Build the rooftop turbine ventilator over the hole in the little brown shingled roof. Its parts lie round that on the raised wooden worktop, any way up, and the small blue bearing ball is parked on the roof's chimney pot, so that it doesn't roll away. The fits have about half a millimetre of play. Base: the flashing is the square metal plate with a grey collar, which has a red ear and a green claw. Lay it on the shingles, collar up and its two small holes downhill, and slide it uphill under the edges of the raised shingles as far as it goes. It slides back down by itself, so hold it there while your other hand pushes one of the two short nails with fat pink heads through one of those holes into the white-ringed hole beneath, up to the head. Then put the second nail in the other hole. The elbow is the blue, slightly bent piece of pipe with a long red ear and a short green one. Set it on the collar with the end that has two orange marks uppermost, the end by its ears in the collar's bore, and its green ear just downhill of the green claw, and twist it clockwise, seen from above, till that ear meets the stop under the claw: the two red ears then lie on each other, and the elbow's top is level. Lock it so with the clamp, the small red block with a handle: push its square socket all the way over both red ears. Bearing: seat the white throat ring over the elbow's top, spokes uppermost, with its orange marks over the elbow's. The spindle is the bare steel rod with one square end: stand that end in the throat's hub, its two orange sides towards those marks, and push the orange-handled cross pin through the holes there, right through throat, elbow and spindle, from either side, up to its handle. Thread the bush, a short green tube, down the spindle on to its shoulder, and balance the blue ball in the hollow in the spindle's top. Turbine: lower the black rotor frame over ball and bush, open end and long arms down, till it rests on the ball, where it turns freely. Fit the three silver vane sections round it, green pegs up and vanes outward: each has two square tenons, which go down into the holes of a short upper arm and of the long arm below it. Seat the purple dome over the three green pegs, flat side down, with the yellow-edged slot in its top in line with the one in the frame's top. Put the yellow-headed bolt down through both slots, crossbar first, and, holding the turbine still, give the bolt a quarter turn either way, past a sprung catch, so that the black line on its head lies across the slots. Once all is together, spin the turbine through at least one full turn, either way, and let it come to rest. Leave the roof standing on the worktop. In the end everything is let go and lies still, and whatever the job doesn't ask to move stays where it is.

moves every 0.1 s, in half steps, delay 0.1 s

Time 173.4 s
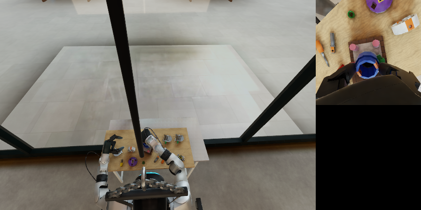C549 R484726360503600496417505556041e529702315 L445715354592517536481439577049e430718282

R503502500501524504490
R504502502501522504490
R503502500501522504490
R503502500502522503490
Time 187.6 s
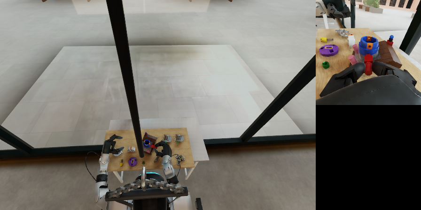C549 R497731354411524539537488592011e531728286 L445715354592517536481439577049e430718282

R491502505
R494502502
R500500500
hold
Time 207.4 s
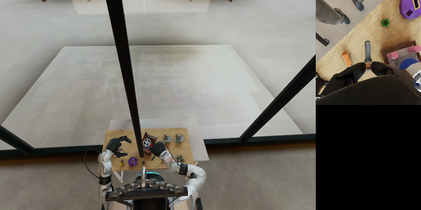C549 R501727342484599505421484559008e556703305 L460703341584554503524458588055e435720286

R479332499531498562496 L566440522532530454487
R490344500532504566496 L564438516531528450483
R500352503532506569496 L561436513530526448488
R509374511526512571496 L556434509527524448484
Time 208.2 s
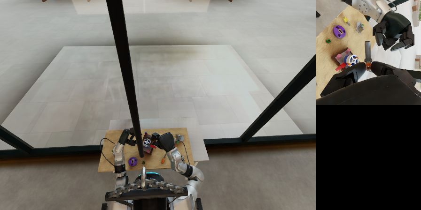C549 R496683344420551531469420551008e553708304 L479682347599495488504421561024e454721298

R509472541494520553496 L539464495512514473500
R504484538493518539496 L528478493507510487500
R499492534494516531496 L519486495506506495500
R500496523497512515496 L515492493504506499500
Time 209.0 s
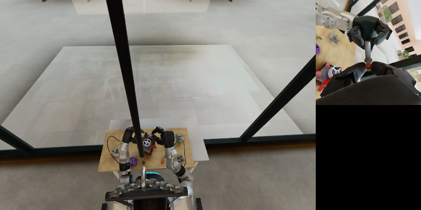C549 R495680351411528536499419559008e543714305 L483678347598485484497418558024e458720300

R502494503 L508494497
R502494503 L503498498
hold
hold
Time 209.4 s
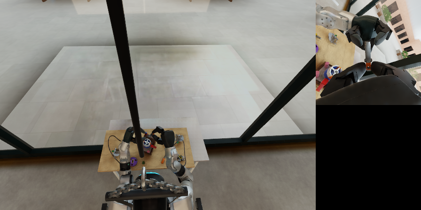C549 R496680351412527538499418558008e543714305 L484678347597485482498418557024e459720300

hold
hold
L512498498498502501500
L522496498498504501500
L526496497498504501500
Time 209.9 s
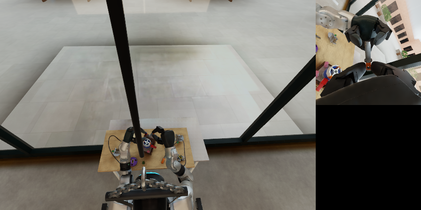C549 R496680351412528538499418558008e543714305 L485677346597485481498418557024e459720300

L523496500498504504500
L516498500
L513500500
L514500499
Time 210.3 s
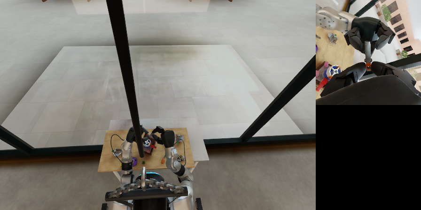C549 R496680351412528538499418558008e543714305 L488677346597485478500419558024e460719300

L516498498
L517500499
L512502498
L506502501
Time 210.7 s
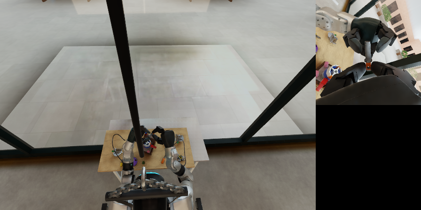C549 R496680351412528538499418558008e543714305 L491676345596485478500418558024e461719300

hold
L500504503
L501504502
L501504502500498500478
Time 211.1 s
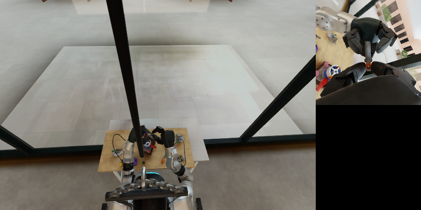C549 R496680351412528538499418558008e543714305 L491676345597485478501418558024e462719300

L501502502500498500478
L501502502500500500486
L498500501500500500495
L498500501500500500495
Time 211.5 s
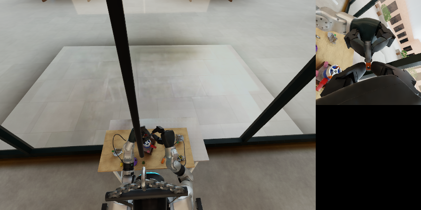C549 R496679352412527538500418558008e543714305 L491676345597486479501418558008e462719300

L498500501500500500495
hold
hold
hold
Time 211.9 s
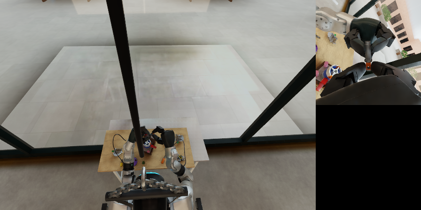C549 R496679352412527538500418558008e543714305 L491676345597486479501418558008e462719300

hold
R499500498500500500520
R499500498500500500520
R499500498500500500514
R500500500500500500510
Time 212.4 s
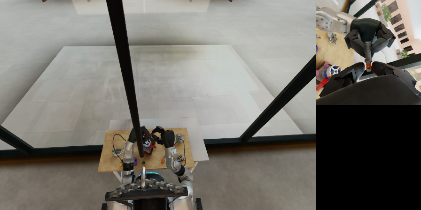C549 R496680351412528538499419558015e543714305 L491677345597486479501419558008e462719300

R500500500500500500508
R500500500500500500507
R500500500500500500506
R500500500500500500505
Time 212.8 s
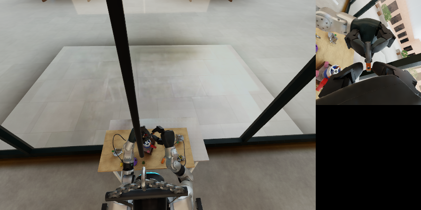C549 R496680351412528538499419558018e543714305 L491677345597486479501419558008e462719300

R500500500500500500505
R500500500500500500505
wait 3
R506498498
R513496494
R519494492
R521494494
R531494488 L505504509493508513495
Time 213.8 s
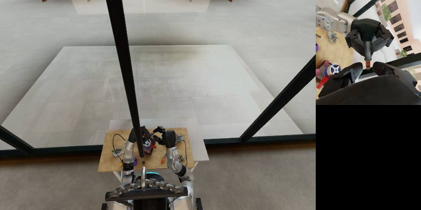C549 R498678350412528539499418557019e545714304 L491676345597486479501418558008e461718301

R545490482 L508506517488516527495
R534492485 L503530526474524541495
R514494492 L495550529463528547495
L481558528459526545495
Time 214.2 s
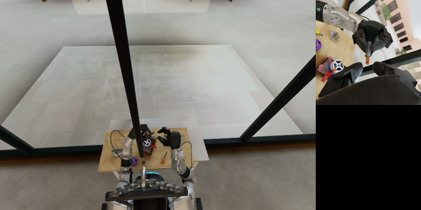C549 R503677348412527539500418557019e548714303 L492680349595505468525428565008e457714305

L471556525459522538495
L468552520466514527495
L470546516471510518495
L479528509483506508495
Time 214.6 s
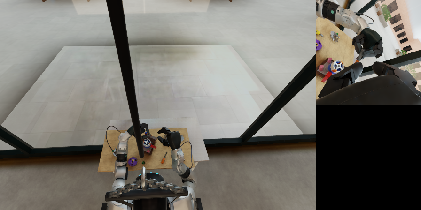C549 R503677348412528538499418557019e548714303 L487688352589515458544448573008e452709308

L488510504494502502495
L494498499
L494496499
L494496499
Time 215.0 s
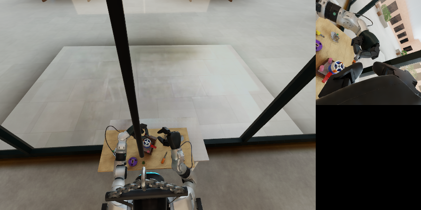C549 R503677348412528538499418558019e548714303 L486691353588516455546453575008e451708308

L494496499
L496496501
L497496500
hold
hold
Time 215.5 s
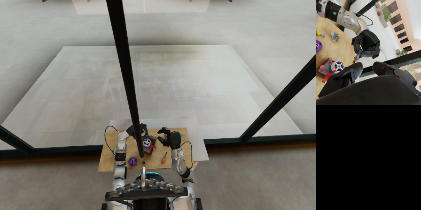C549 R503677348412528538499418558019e548714303 L485690353588515456546453575008e450708308

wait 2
L502506506489498509495
L504510512480494516495
L503536520464488529495
L503560526456484535495
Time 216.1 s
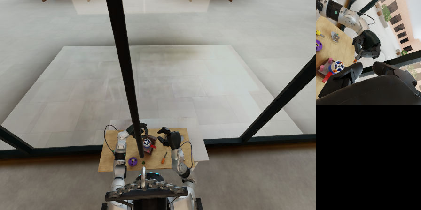C549 R503677348412528538499418558019e548714303 L486691354588517456547463580008e450707309

L497576525453478537495
L491584525453476537495
L489578519461478531495
L488572514469480525495
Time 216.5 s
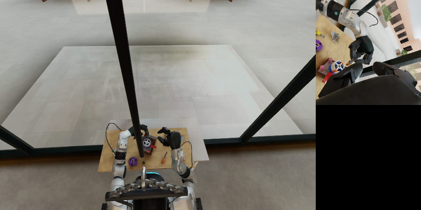C549 R503677348412528538499418558019e548714303 L485702358589523460543491590008e449706309

L492550506482488516495
L494536505489492512495
L497522502495496507495
L497514502495496504495
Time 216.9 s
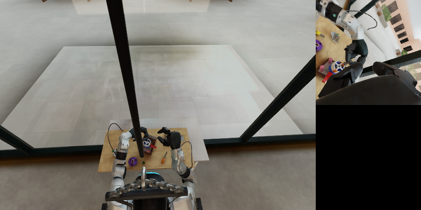C549 R503677348412528538499418558019e548714303 L484709359589527463537505593008e449707309

L498510501
L498508501
L498508501
L498508501
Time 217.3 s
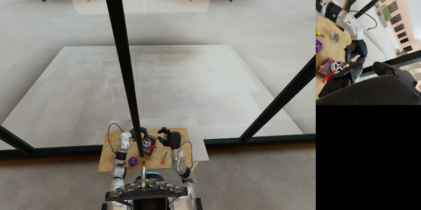C549 R503677348412528538499418558019e548714303 L484709359589526463537505593008e449707309

L498506501
L498504501
hold
hold
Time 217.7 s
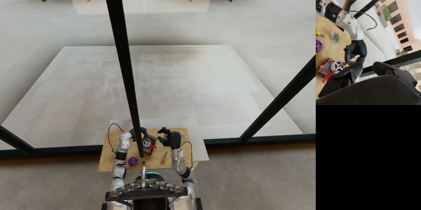C549 R503677348412528538499418558019e548714303 L484710359589527464536506593008e449707309

hold
hold
L502506499
L502512499503500500495
L500508500
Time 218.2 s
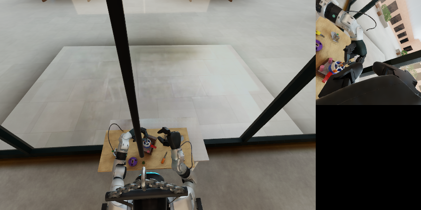C549 R503677348412528538499418558019e548714303 L484711359589527464535507593008e449707308

hold
L500500500
L500502500
L500504500
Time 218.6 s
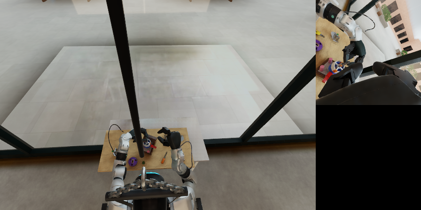C549 R503677348412528538499418558019e548714303 L484712359589527464536506593008e449708308

L500506500
L500508500
L500508500
L500506500
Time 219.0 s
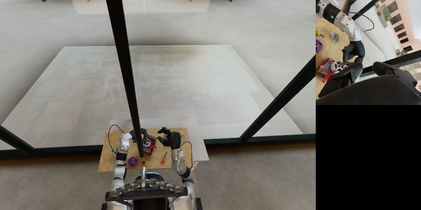C549 R503677348412528538499418558019e548714303 L484713359589528464536505593008e449708308

L500508500
L500512500
L502514499
L499518498
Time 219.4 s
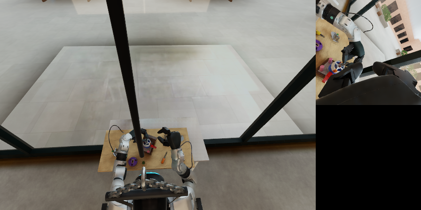C549 R503677348412528538499418558019e548714303 L484714359589528465536505593008e449708308

L500516500
L502516499
L500518500
L500512497
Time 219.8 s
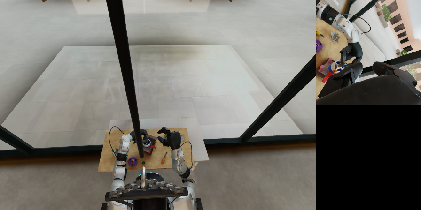C549 R503677348412528538499418558019e548714303 L484717359589528465535505593008e450709307

L499506498
hold
hold
R495508497504496486505 L500502497499500498521
R488514494509492473505 L500502497499500498521
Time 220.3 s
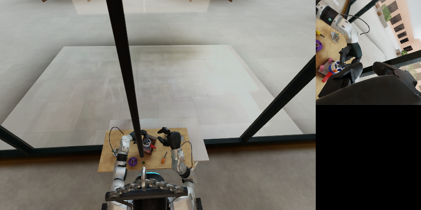C549 R504677348412529538498418558019e549713302 L484718359589528465535505593009e450710307

R480542488508486453505 L500502497499500498515
R475566484507484441505 L500498500500500500510
R481588482503484433506 L501498502500500500508
R485596484502486432506 L500498500500500500506
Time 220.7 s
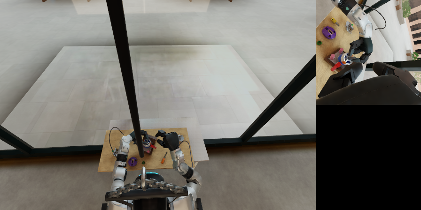C549 R501687346423555533467422553020e555710300 L484718359589527464535506593018e449710307

R494602482498486433506 L489494506501500502506
R499606480495486433506 L479490512501500502505
R508610478491488433506 L467488516503500500505
R514612476491488433506e513496487 L458488518502500499505
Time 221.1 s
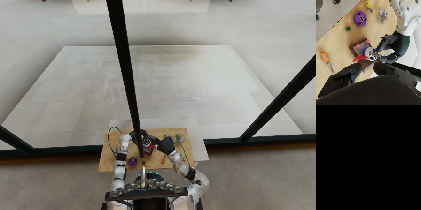C549 R501706342450583524434445552021e561707297 L481717360589529465535506593019e448708307

R523610474489490435506e510498487 L451480503505496493505
R530606474489490435506 L446474489508492488500
R533594474490490442505 L420476469517480489500
R532586472487490449505 L396480460521470491500
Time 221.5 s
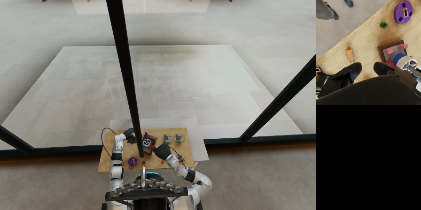C549 R506723338480597515417475550022e563706295 L472716360591527469531502595019e444708305

R527566479490494462505 L381488446522462498500
R522556483492496471505 L377484442524458504500
R513532490496498482505 L381486434521456514500
R506514498499498493505 L384490428516454518500
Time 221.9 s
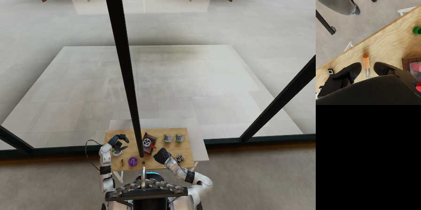C549 R511736334503600508412499548023e563706295 L449717348595532497506493600019e433717288

L401492430513456520500
L413494436509460521500
R498496501 L436500448505468519500
R498496501 L446506458504474518500
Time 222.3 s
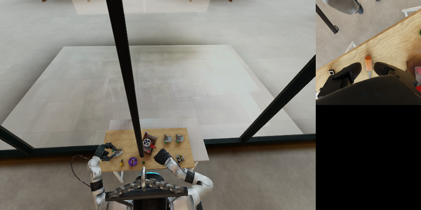C549 R511736334504600507412500547023e563706295 L434717336589542519485488598019e429720275

R498496501 L467506478502484512500
R498496501 L480502491502490506500
R498496501 L489500496501496504500
L489502496
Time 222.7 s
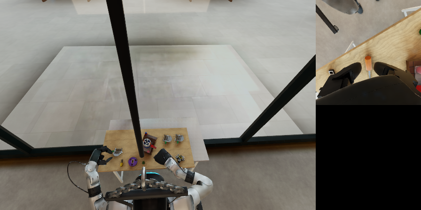C549 R511736334503600508412499548023e563706295 L431718334586544525479486597019e429720270

L492504496
L492504496
L493502498
L496502498
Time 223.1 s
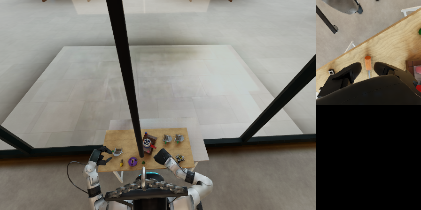C549 R511736334503600508412499547023e563706295 L431718333585546525479486597019e429720270

hold
hold
hold
hold
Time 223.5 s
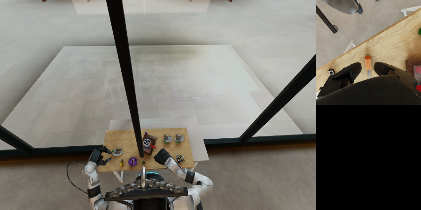C549 R511736334503600508412499547023e563706294 L431718333585546526478486597019e429720270

R500510500
R500518500
R501526502498502501500
R501524502
R501522502
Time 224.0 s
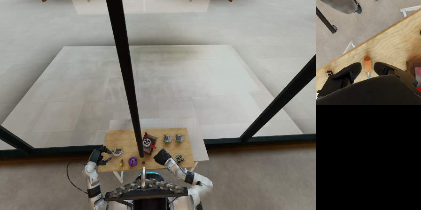C549 R511738334502600508412498548023e563707294 L430718333585546526478486597019e429720270

R502520499
R500522497
R500522497
R500516500
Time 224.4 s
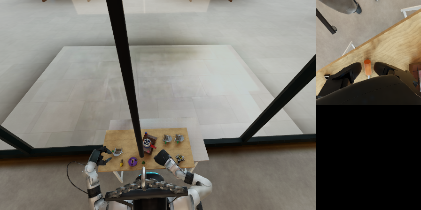C549 R511741334502600508412498548023e563708293 L430718333585546526478486597020e429720270

R502510499
R500508497
R500506497
R500506497
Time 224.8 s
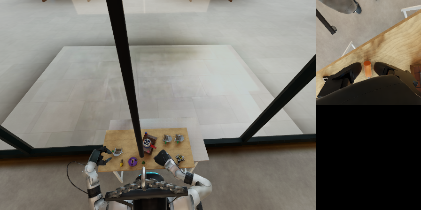C549 R511742334502600509412498548023e563708293 L430718333585546526478486597020e429720270

R500506497498500501475
R500504497498500501475
R499502498500500500483
R500502500499500498492
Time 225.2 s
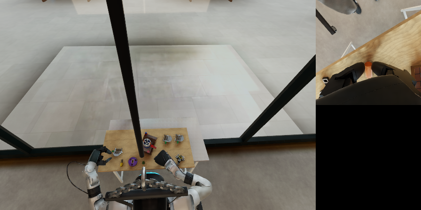C549 R511742334502600508412498548012e563709293 L430718333585546526478486597020e429720270

R500502500499502498492
R500500500500502500492
hold
hold
